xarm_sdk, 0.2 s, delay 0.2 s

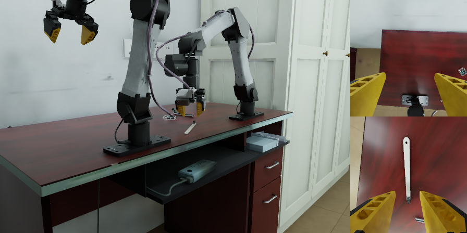R 41 31 57, 0 -3 -100, 88 47 -1, 45. L 272 358 307, 49 2 -87, 2 -100 -1, 94. Camera -597 810 232, 66 -72 -18, -74 -68 0
right.set_servo_cartesian([41.3, 30.5, 56.7, -179.3, 1.4, 118.1])
right.set_gripper_position(407)
left.set_servo_cartesian([272.1, 357.9, 307.4, -179.5, -29.2, 1.0])
left.set_gripper_position(850)

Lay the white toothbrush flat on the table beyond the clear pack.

right.set_servo_cartesian([41.1, 31.0, 51.7, -179.2, 1.3, 118.2])
right.set_gripper_position(292)
